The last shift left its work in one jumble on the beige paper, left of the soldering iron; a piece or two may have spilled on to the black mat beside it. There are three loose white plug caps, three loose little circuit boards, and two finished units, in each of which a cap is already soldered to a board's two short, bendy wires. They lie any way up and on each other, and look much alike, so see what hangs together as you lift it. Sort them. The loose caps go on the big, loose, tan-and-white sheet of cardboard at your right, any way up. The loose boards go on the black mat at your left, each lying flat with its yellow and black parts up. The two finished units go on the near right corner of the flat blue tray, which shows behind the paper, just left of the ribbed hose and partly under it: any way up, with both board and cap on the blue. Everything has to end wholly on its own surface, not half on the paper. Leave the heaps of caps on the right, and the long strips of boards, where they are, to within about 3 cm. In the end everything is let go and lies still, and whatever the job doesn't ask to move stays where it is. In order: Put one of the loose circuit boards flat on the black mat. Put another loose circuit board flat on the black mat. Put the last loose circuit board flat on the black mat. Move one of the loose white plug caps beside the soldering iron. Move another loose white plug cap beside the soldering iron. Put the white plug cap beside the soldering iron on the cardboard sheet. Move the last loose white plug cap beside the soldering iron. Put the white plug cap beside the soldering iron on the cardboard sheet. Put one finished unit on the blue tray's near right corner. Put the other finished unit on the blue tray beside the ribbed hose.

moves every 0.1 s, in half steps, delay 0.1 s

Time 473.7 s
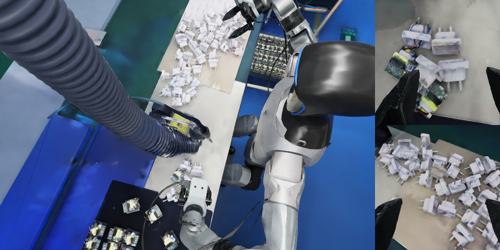C572 R536650394421559481482507598083e595634365 L508676257510576565598502482062e536608217

L503502501
hold
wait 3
L503518516484496501495
L504534530469492502495
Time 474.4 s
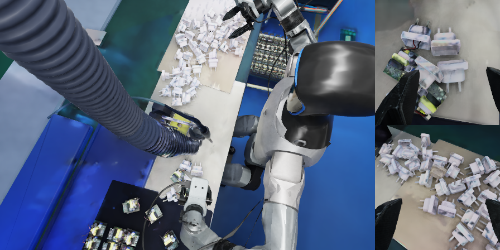C572 R536650394421559481482507598083e595634365 L509676258511576564598501482061e536610217

L507552540468494500495
L505560539475494502500
L505558526484498501500
L503548514488500502500
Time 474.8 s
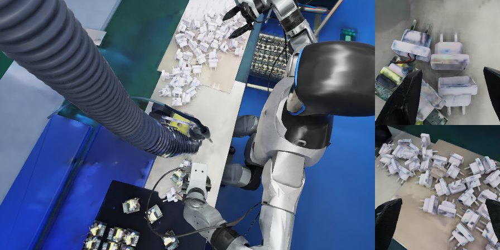C572 R536650394421559481482507598083e595634365 L509684265508583555599500486057e536617216

L507532502493500498500
L506516498
L505510490493498498460
L505510490495498498460
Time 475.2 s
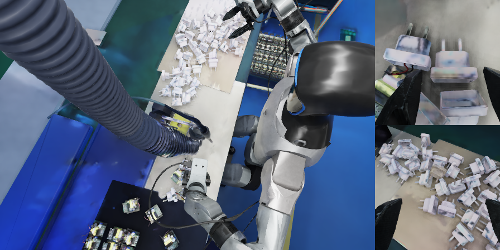C572 R536650394421559481482507598083e595634365 L509688268507584554599501485050e535624216

L506508492495500498460
L507508491497500497460
L507508491495500498460
L506508492495498498460
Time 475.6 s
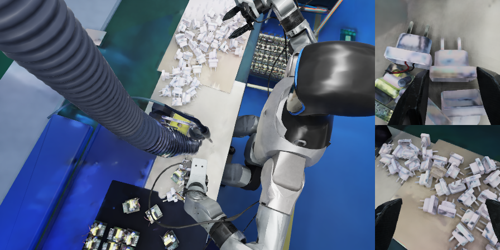C572 R536650394421559481482507598083e595634365 L509688268507584553599502485042e535623216

L507488489
L506466492
L505434496
L502410512
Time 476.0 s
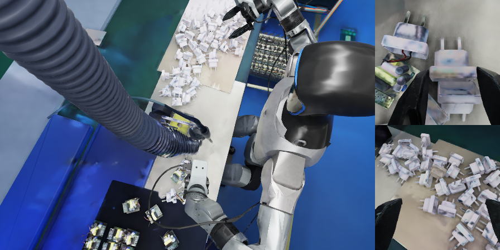C572 R536650394421559481482507598083e595634365 L510685265507587549599500486042e535619216

L502434512506502500490
L500464519509502501490
L501488516508500499490
L500494506
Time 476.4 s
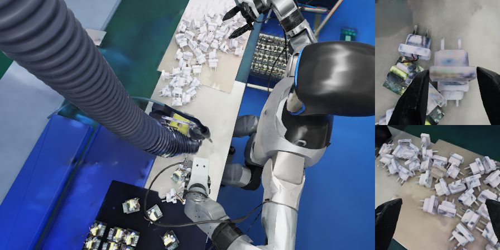C572 R536650394421559481482507598083e595634365 L510676266508586550599499485042e535608217

L499496504
L499496504
L499498503
hold
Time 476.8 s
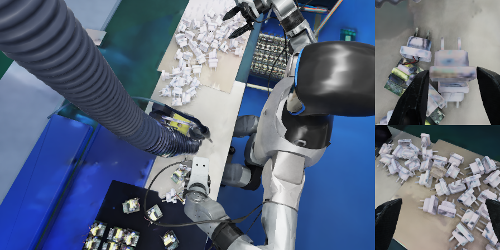C572 R536650394421559481482507598083e596634365 L510676266508586551599499486042e535608217

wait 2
R501510472500490500495 L515502514508498499490
R503520442501478502495 L533504527518496498490
R504528420501470502500 L547504539525496498490
R501516441501478502500e528498484 L533502529518496498490
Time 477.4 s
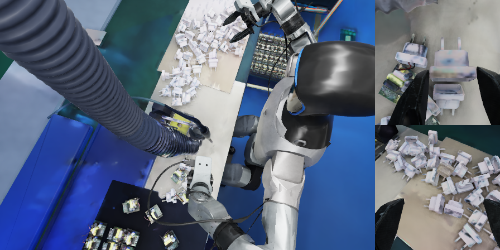C572 R537653387423559475474507596078e598635363 L514676269507582557599500488042e535607218

R501516441501476502500e531492485 L534502531518496498490
R499518430501472504500 L540506531520496497490
R498524416500468506500 L551508537524496496490
R498516439501478504500 L539506527518498496490
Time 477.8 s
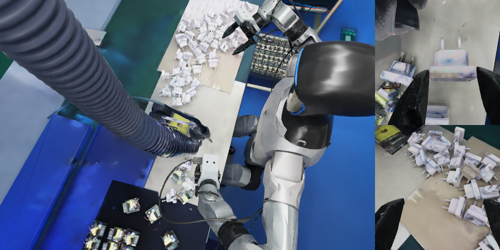C572 R538656377427559465462507592078e602636360 L518677274505575565600501491042e535607217

R501518441501478504492 L539508527518498498490
R502522434501476502492e521494486 L545510531520498497490
R506530420501470502500e524494485 L554512539524498496490
R502518438499478503500 L541508526516500497490
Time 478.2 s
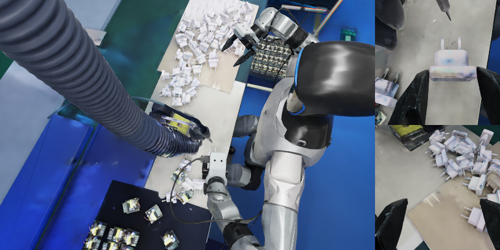C572 R539661365434560455447505585071e605637357 L525678281503565576600501495042e537614216

R498516439498478505500 L531518523509502497490
R502522432497476503500 L527526522506502498490
R505530418499470503500 L529536528506502498490
R505524441501480502500 L524530513
